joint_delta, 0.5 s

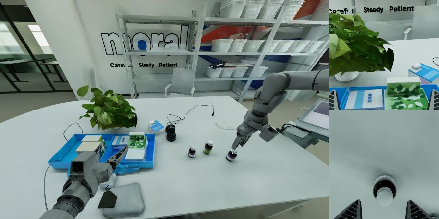R joints 76 -69 -140 -96 -84 73 -4, 433 -430 140, 0 0 -100, -36 93 0, 59. L joints 127 -3 -9 -164 -4 16 -6, 354 265 231, 95 1 -33, 0 -100 -3, 119. Base. Camera 49 24 657, 83 -1 -55, 0 -100 1

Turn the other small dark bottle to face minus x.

R472517461509510437508501 B500500500
